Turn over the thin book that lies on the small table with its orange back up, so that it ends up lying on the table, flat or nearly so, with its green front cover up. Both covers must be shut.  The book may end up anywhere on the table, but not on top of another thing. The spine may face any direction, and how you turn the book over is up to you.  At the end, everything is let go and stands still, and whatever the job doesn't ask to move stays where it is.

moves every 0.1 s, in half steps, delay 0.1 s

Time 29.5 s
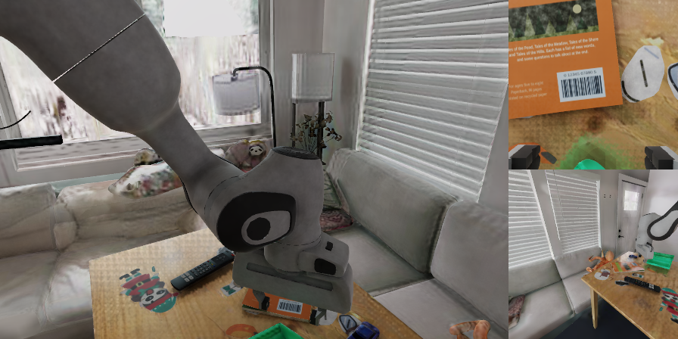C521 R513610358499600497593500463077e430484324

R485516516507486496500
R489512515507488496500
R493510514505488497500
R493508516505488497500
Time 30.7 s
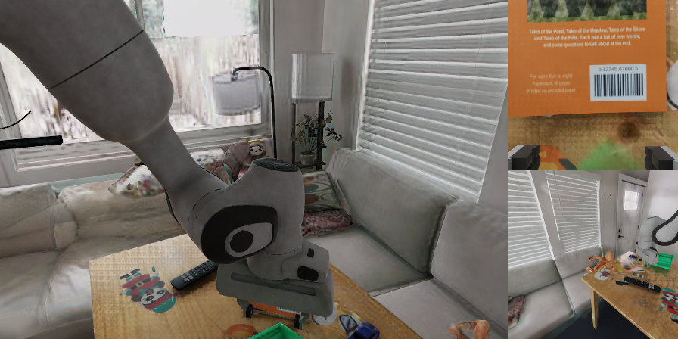C521 R507614360499600498596501471077e430484324

R508500508505496497500
R507502504
R504504501
R502504501
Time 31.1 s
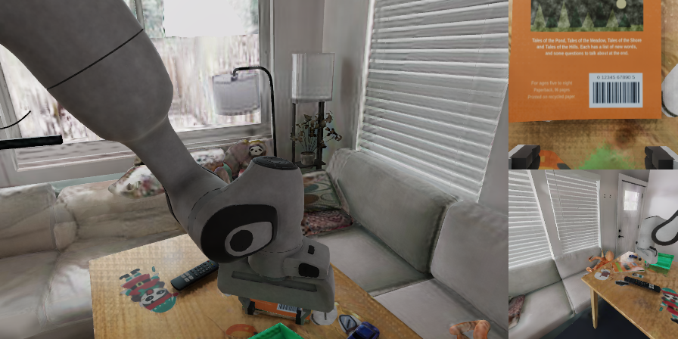C521 R507614361500600500596500473077e430484324

R500506502
R501506504
R500506502
R502504501
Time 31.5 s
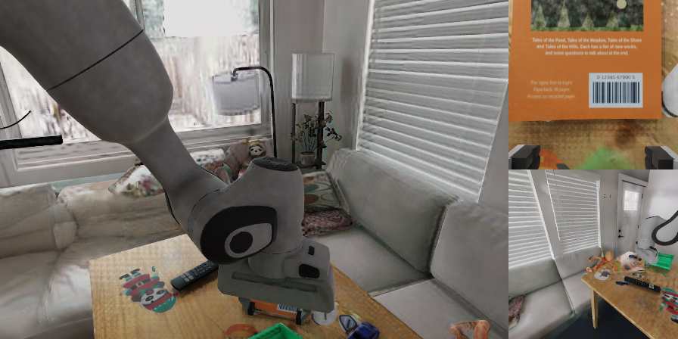C521 R507614361500600500596500473077e430484323

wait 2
R504498501
R504498501
R504506499
R504512499
R504518499
R506522499
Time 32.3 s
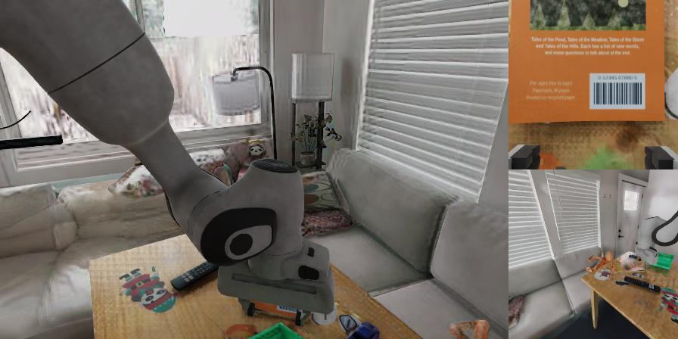C521 R507615361500600500596500473077e430485323

R508524498
R507520496
R507514496
R507508494
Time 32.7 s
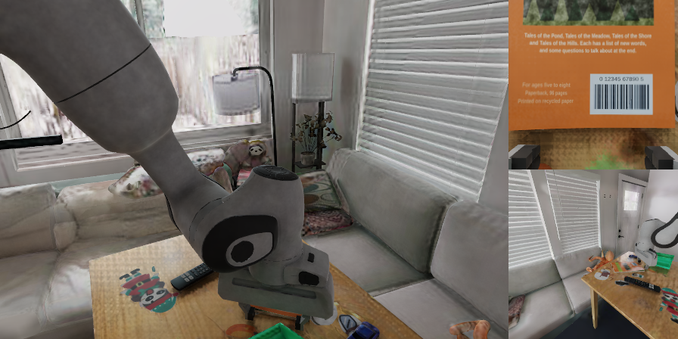C521 R507618361500600501596500474077e432487323

R507504494
R505502495
R503502495
hold
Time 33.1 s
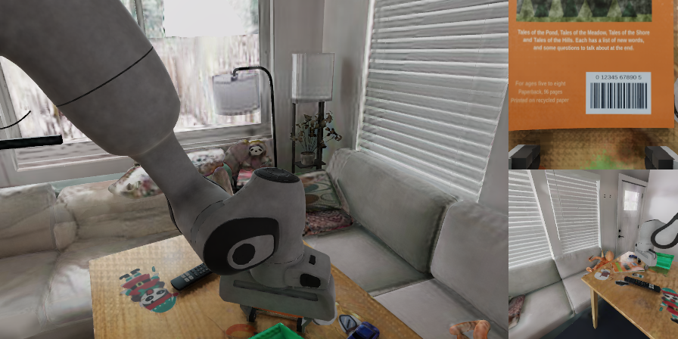C521 R508618361500600501596500474077e432487323

hold
hold
hold
hold
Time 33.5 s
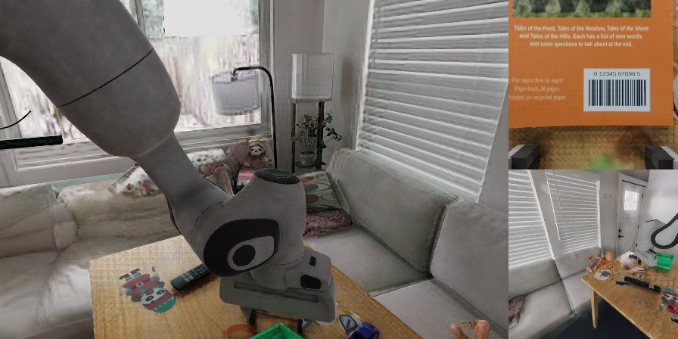C521 R508618360500600500596500474077e432488324

hold
hold
hold
hold
R503504512
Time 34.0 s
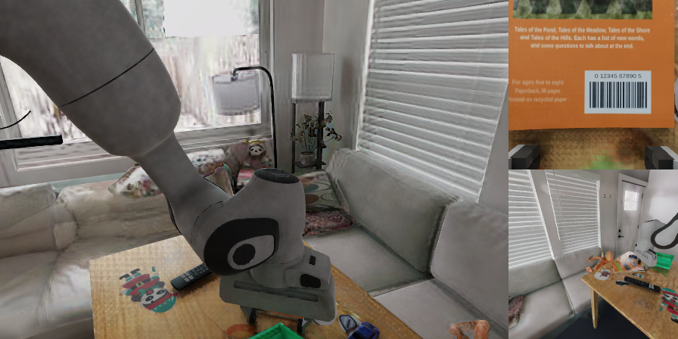C521 R508618361500600500596500474077e432488324

R505506523
R510506533500496502500
R513506536500492502500
R515506536499490502500
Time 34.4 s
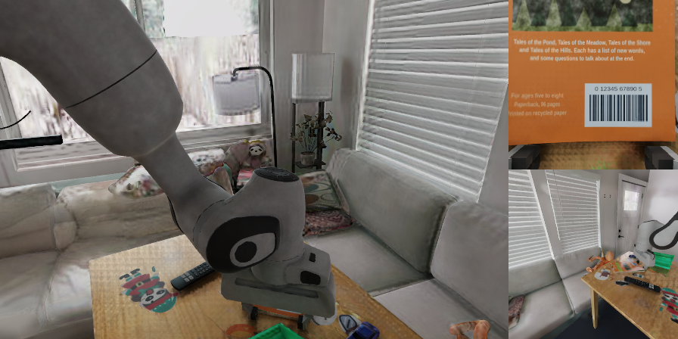C521 R509619364501600500597499474077e432489325

R515504536499488502500
R513504538499486504500
R512504540499484504500
R510504541501484504500
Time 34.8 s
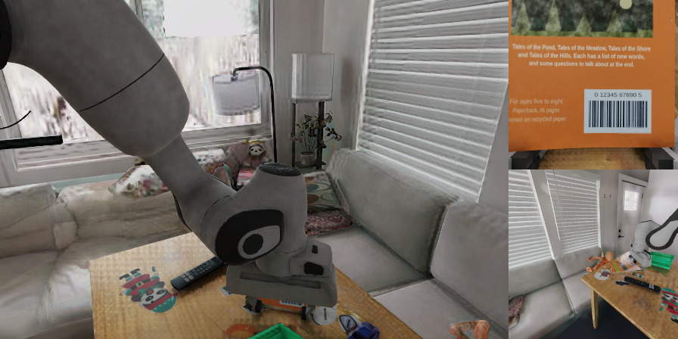C521 R511619368502600500597498478077e433490328

R510504543501482504500
R508504541501484506500
R507504537501484506500
R505504532501486506500
